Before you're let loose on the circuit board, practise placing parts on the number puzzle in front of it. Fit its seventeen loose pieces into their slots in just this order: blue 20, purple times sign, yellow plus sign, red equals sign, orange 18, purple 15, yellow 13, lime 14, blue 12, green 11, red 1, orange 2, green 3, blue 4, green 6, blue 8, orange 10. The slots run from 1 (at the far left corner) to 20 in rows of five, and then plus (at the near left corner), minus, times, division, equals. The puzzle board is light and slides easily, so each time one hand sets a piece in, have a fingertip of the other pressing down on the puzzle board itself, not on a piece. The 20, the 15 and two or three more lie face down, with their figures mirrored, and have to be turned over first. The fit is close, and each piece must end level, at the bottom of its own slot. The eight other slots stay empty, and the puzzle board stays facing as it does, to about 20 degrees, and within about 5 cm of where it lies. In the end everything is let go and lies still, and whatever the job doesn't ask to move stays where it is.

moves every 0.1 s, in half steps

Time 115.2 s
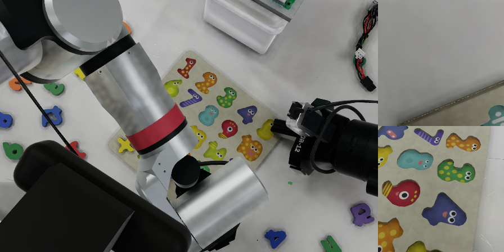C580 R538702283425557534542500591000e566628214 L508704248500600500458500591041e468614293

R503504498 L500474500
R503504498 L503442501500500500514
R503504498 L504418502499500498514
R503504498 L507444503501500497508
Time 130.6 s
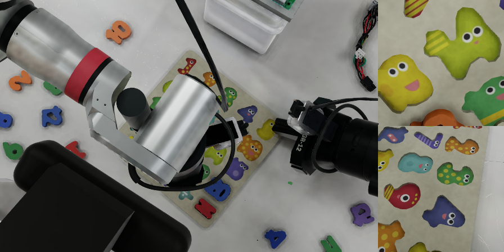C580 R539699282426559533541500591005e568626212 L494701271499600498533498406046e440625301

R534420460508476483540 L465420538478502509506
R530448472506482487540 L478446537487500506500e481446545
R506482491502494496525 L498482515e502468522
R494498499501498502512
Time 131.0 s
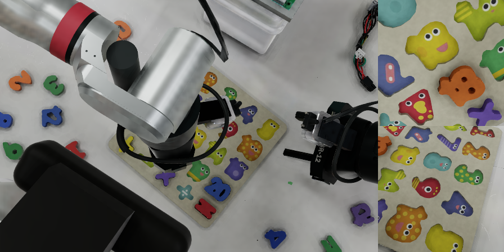C580 R543691278428563529532494594053e575619206 L491692275495599490533492406050e436617308

R496498500
hold
R497496502
R498496501
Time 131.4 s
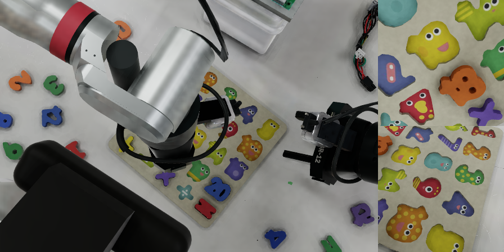C580 R543691278427563528532494595054e575620206 L491692276495599490532492406050e436617308

hold
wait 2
R501500497501496497500e502498499
R505504482504486488500e506492494
R514510465508472476500e513484487
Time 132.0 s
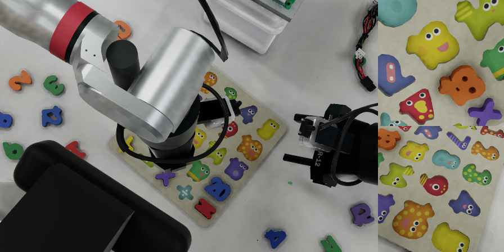C580 R544691275429566524524490597054e576618205 L491692275495599490532492406050e436617308

R525516446509460466500e519478481
R535518435512450459500e521472477
R545516429513442454500e522466472
R556512427514436451500e523462469
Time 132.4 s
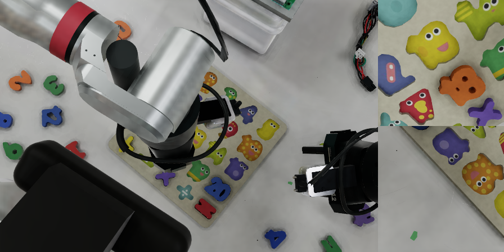C580 R552695262447584508482480596054e580613200 L491692275495599490532492406050e436617308

R562504430516432450500e522460467
R567498437514432451500e522458467
R566492444511434453500e519460469
R562486456510438456500e515462472
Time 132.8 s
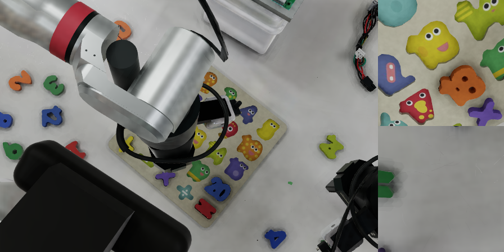C580 R566694251478598498433486573054e584605194 L491692275495599490532492406050e436617308

R554482469510444463500e512464474
R542482473507454470500e509470478
R532484483504466476500e505476482
R517490489501478487500e503486489
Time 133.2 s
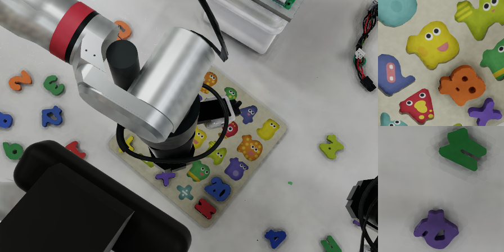C580 R574691247499600500413499549054e586599190 L491692275495599490532492406050e436617308

R506496494500492496500e501494494
R503498498
hold
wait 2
R502528503502498499500e493524500
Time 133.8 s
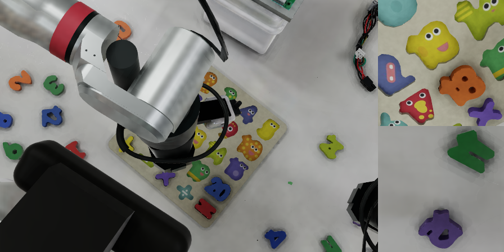C580 R575691247500600500411500546054e586600190 L491692275495599490532492406050e436617308

R503584505e476572503
R495604496e468586501
R492558491e480546498
R499514498
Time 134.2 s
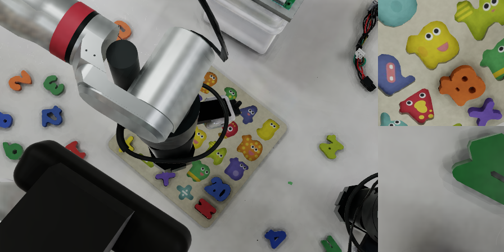C580 R574705246500600500411500546054e582611190 L491692275495599490532492406050e436617308

hold
hold
hold
hold
R500500500500502500474
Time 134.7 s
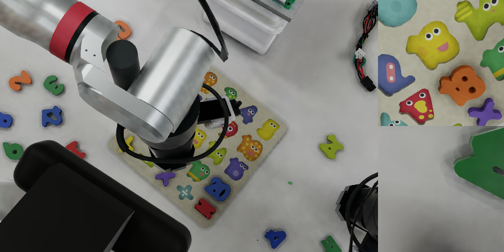C580 R574705246500600500411500546049e582611190 L491692275495599490532492406050e436617308

R498500501500502500474
R500500500500500500485
R500500500500500500490
R499500498500500500490
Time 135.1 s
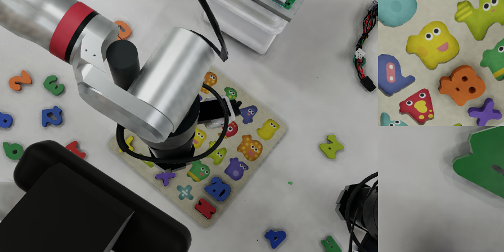C580 R574705247500600500411500546040e582611190 L491692275495599490532492406050e436617308

R499500498500500500490
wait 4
R500488500
R500476500
R501454502
R502438503
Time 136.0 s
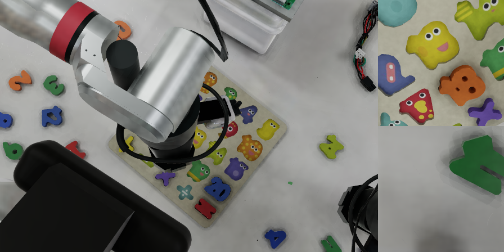C580 R574699246500600500411500547040e583607189 L491692275495599490532492406050e436617308

R503432505
R502432503
R502458503
R503486505
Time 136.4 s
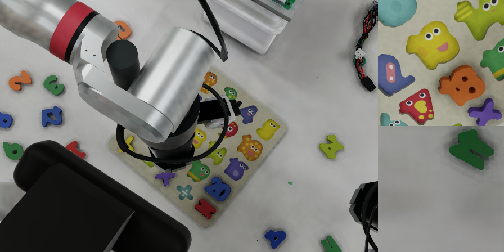C580 R574688246500600500411500546040e585601188 L491692275495599490532492406050e436617308

hold
hold
L498500497498500501500e497500499
L491502489492500503500e494504499
L482506478483502506500e486508497
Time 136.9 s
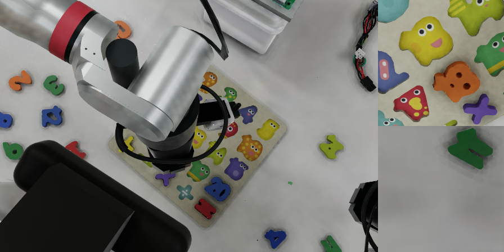C580 R574688247500600500411500546040e585601188 L490692274494599486532489406050e435618308

L473508468474502507500e478514495
L466506457467502507500e471516492
L464504450459500507500e466518491
L465498444454498505500e462520488
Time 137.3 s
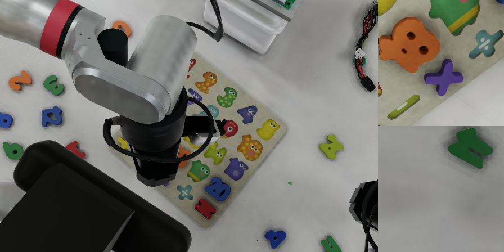C580 R574688247500600500411500546040e585601188 L483693264490591461530465411050e430621306

L468490442449496501500e457522484
L476482442446492496500e453522482
L485474446444488490500e450522480
L495466454443482484500e447520479
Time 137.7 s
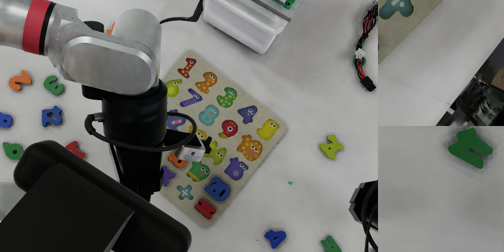C580 R574688247500600500411500546040e585601188 L480687252497569428531432434050e421625303

L503460467445476480500e446518477
L510458486449472475500e445514476
L518456503452466473500e445512473
L521460522460460473500e445510473
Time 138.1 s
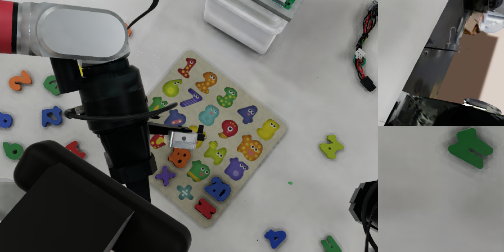C580 R574688247500600500411500546040e585601188 L484677250525536410524408469050e410627298

L522464538466454472500e445506473
L520470554473452472500e447504472
L513478565480452475500e451502471
L508484573484452479500e455500474
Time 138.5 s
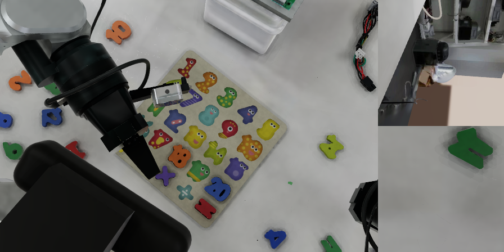C580 R574688247500600500411500546040e585601188 L488670262560511421509401493050e400628293

L501490577489454483500e459498476
L495496574496458486500e463496478
L490500567498462489500e469496481
L488502557499470494500e476496484
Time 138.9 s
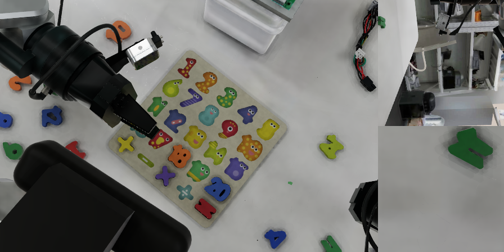C580 R574688247500600500411500546040e585601188 L488669276581502441500400497050e394628289

L491504541500478496500e484498489
L493504523501486497500e491498494
L495504508e495500496
L497502502
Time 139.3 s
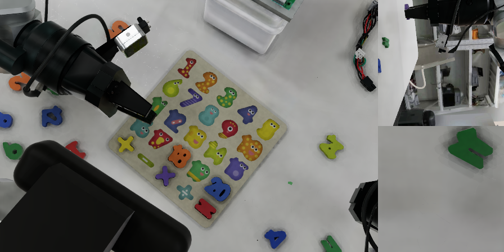C580 R574688247500600500411500546040e585601188 L487669281585500448498400496050e392627288

hold
L499502498
L498502497
L498502497
R494502499499502503490e500502500
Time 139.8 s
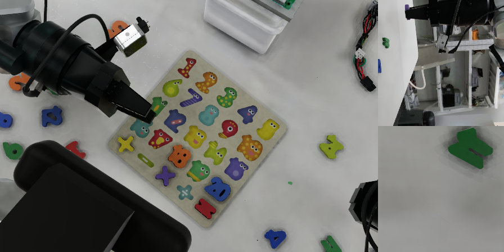C580 R574688247500600500412500547040e585602188 L487669281585500448498400497050e391627287

R481506496498504508490e498506501
R461512494496506517490e497510502
R440518491494510525490e495516503
R423520490494514532490e494520501
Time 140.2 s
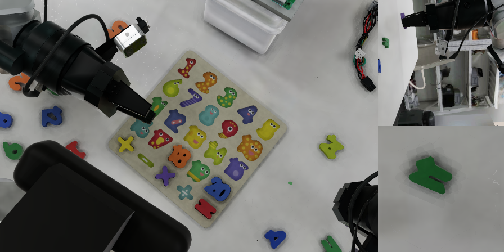C580 R564691245486599498415489551040e585604188 L487669281585500448498400497050e391627287

R407518487491518539490e491524501
R397512489490522544490e488528500
R387506493490526549490e488530500
R383496498490528551490e486532500
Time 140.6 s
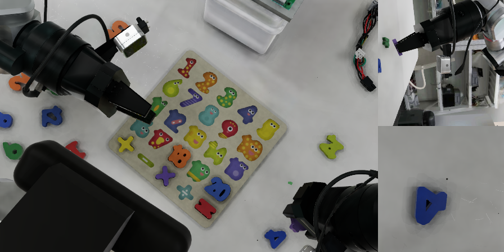C580 R542692244453588496432467566040e582609189 L487669281585500448498400497050e391627287

R382488503486530553490e484534501
R385478513485534555490e482536502
R392468520483536556490e481536500
R403462526483538556490e478536499
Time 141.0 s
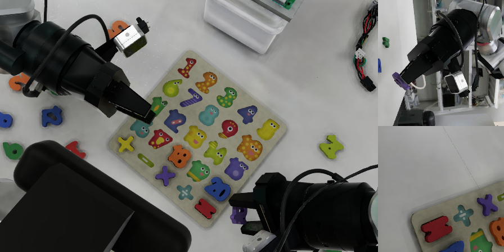C580 R518686248422562504468454583040e579617189 L487669281585500448498400496050e391627287

R414460535482540554490e477536498
R427458541479540553490e476536499
R441458544478538552490e476534499
R456462547478538547490e475532497
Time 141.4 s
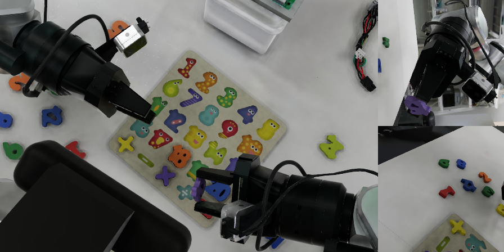C580 R504676257407530522510463592040e574624189 L487669281585500448498400496050e391627287

R469468548477536543490e476530496
R478474547478534540490e476526496
R487480543478532537490e479524497
R494486539480528532490e481520496
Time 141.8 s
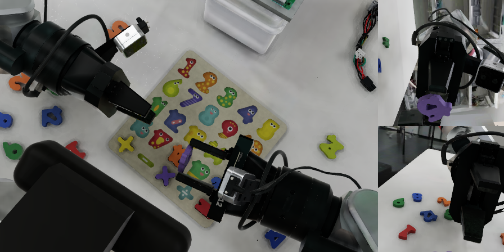C580 R500671267409509541540485590040e569629189 L487669281585500448498400496050e391627287

R500492533483524525490e483518496
R500496526487520520490e486514497
R502500518489514516490e489510497
R501502509494508509490e492506498
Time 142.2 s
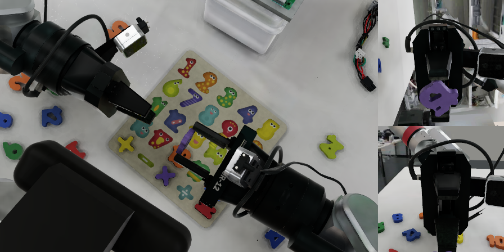C580 R500669272414501552552498586040e567631189 L487669281585500448498400496050e391627287

Re496502498
hold
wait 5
L530504484e514510500
L583506452e540526501
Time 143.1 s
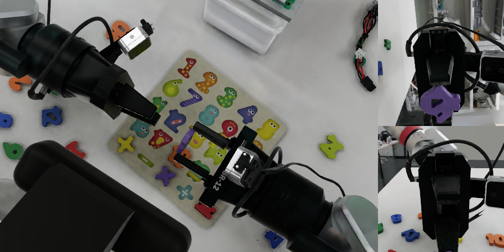C580 R500670272415500553553500585040e567632188 L491670279586501449499400496050e393628287

L597498437e549530500
L554494462e529516501
L511498491
hold
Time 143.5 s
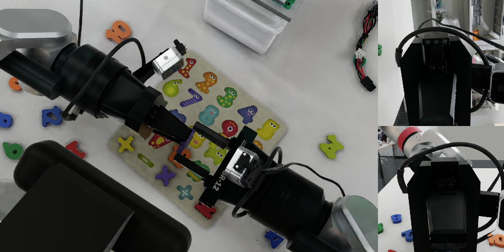C580 R500670272415500553553500585040e567632188 L501669272585500448498400497050e398631287

hold
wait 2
L500502500500500500476
L500500500500500500476
L500500500500500500487
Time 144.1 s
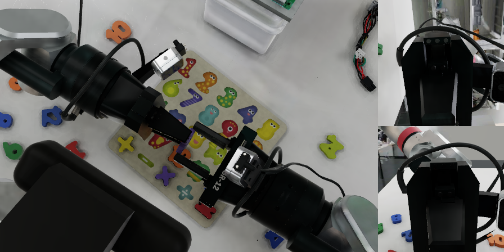C580 R500670272415500553553500585040e567632188 L501670272585500448498400496037e398631287

L500500500500500500490
L500500500498500501490
L500500500498500501490
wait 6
R500500500500500500514
R500500500500500500508
